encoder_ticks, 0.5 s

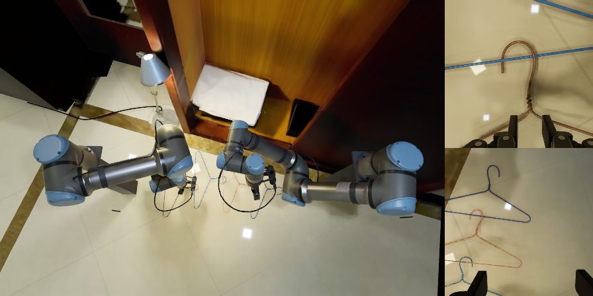R joints -192 48 -83 -228 83 -22, -64 -140 486, -16 -11 -98, -97 -15 18, 87. L joints -159 -194 -98 20 92 26, 7 269 88, 1 3 -100, -99 11 0, 28. Camera -280 11 1785, 31 1 -95, 2 -100 0
-138,2591,1109,-549,2987,1797,87,235,-163,927,2278,3098,2349,28

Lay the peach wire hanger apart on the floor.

-138,2591,1109,-549,2987,1797,87,229,-245,1039,2247,3098,2344,28
